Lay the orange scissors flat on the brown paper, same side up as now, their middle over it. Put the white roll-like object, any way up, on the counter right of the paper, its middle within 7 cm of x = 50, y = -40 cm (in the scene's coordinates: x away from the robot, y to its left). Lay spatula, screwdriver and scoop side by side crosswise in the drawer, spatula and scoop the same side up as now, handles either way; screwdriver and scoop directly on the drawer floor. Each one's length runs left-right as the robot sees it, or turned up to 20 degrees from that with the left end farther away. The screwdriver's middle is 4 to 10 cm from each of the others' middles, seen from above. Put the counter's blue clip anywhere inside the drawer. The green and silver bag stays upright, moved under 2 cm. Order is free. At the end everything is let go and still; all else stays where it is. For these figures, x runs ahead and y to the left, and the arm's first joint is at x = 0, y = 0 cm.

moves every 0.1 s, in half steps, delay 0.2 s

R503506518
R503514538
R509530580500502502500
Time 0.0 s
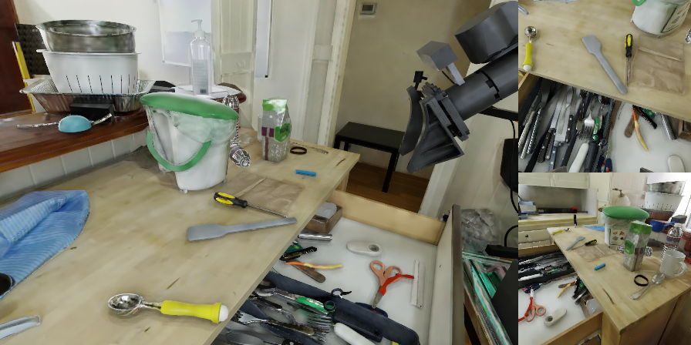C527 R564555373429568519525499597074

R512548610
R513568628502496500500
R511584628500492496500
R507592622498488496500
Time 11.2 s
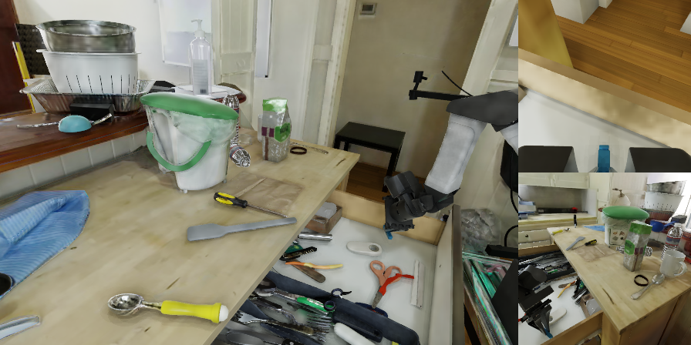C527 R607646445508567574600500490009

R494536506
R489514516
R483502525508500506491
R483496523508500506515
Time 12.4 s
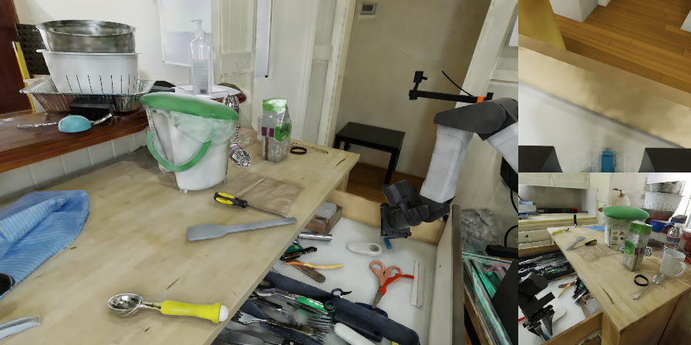C527 R607653445508566574599500489023

R500464492
R499428486498496500500
R501392480498492498500
R499398478498472498508
R497428472496454496508
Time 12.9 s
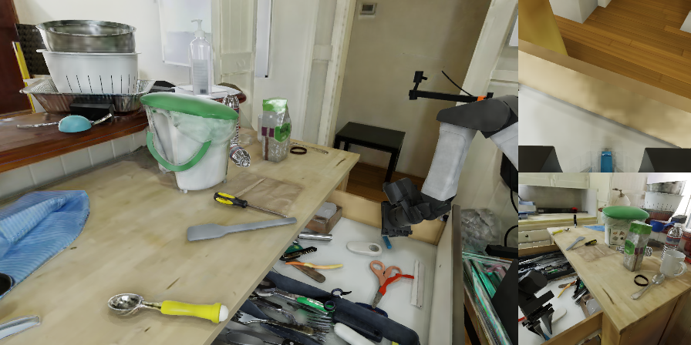C527 R607649445508566575599500489023

R502478454490434492511
R504502448488422490506
R496494458494416494512
R481478475500410500507
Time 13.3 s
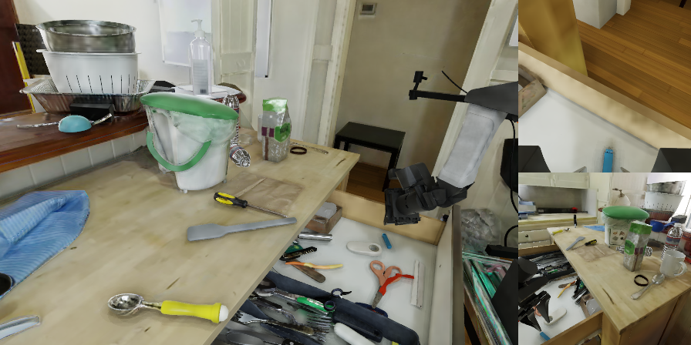C527 R608639442496567574600499506036

R469466481504406504511
R469464479506404504506
R471466473506404504511
R475472463504404502506
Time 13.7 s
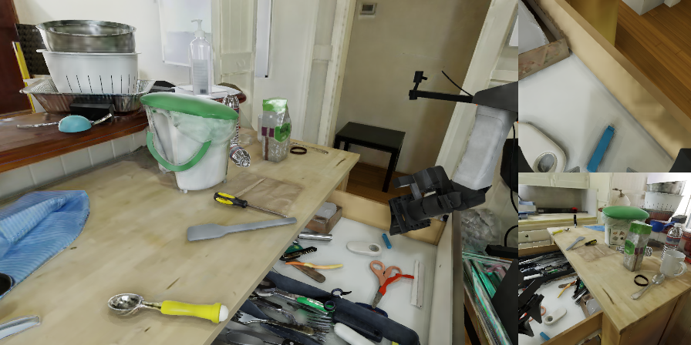C527 R610641437473571565591498540050

R480480453500404500511
R484486443496404498506
R486486442494406498511
R486484446494406500506
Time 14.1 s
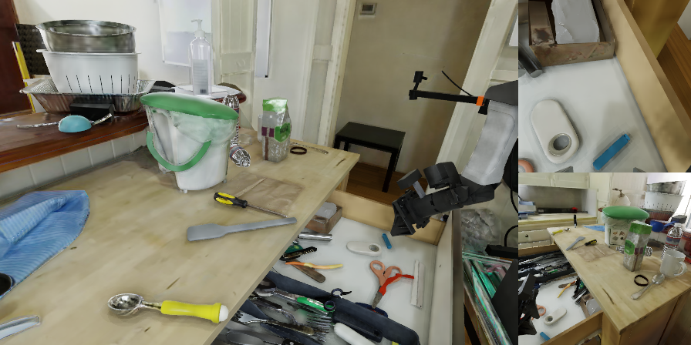C527 R609639435450570551569497573063

R472490457496422502507
R461500461496440504500
R457508466494460506500
R461516467492474504500
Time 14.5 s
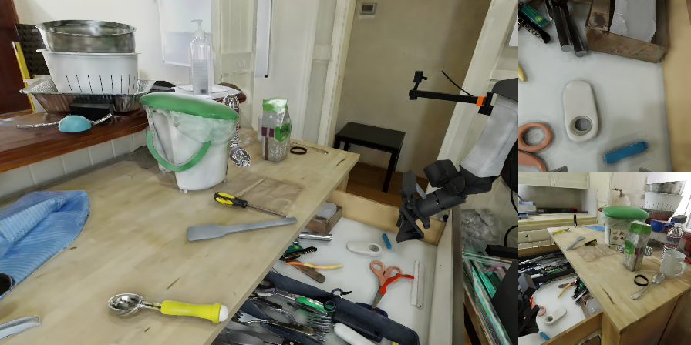C527 R607639433437572529538496592073

R471516465490482502500
R481508469490486502500
R489502476492490504500
R491500478492490504500
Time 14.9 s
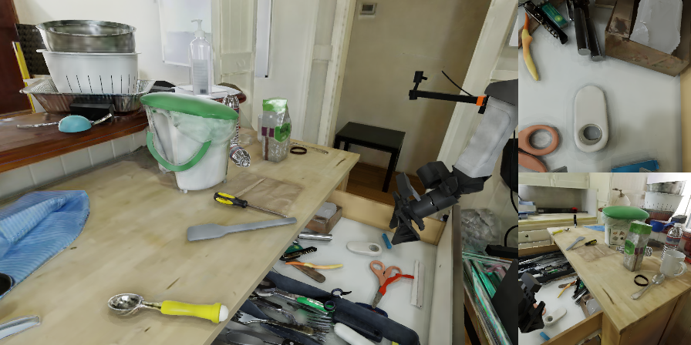C527 R603641432434571523529496596073

R491500476492490504500
R491500476492490504500
R493500480494492502500
R495500484494494502500
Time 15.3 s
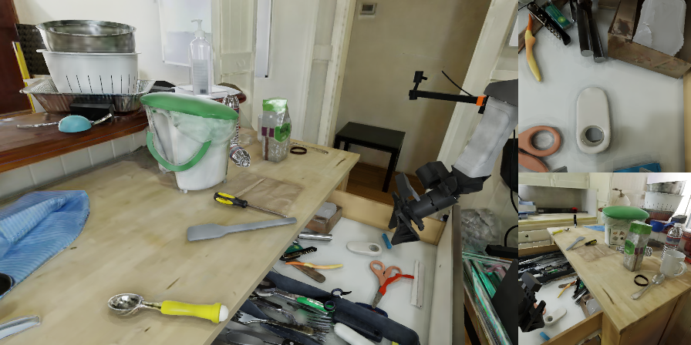C527 R603641431433571522528497596073

R498500492
R498500496
hold
hold
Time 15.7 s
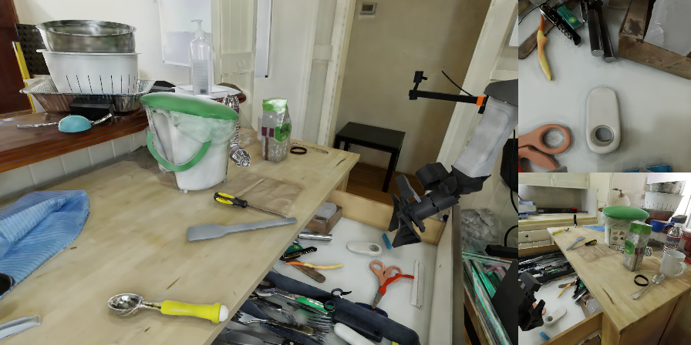C527 R602641429431571517525500597073

hold
R488504504
R476508507
R448516512502500500500
R431522519502500500500
R425522527
